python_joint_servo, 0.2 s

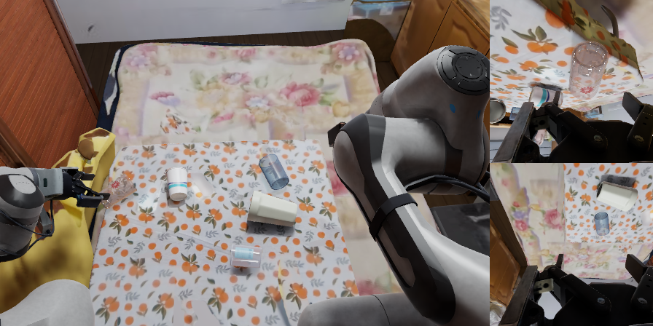R joints -2 -63 -9 -159 -4 125 -5, 346 -303 397, 46 2 -89, 2 100 3, 88. L joints -83 -49 111 -143 -5 165 95, 515 334 86, 43 -56 -71, 80 60 1, 88. Camera -127 -25 958, 62 -6 -78, -10 -100 0
right.servo_j([-0.028, -1.096, -0.155, -2.783, -0.069, 2.178, -0.086])
right.gripper.move(0.088)
left.servo_j([-1.440, -0.848, 1.937, -2.497, -0.080, 2.874, 1.663])
left.gripper.move(0.088)

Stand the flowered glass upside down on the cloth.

left.servo_j([-1.571, -0.937, 2.056, -2.455, -0.062, 2.956, 1.695])
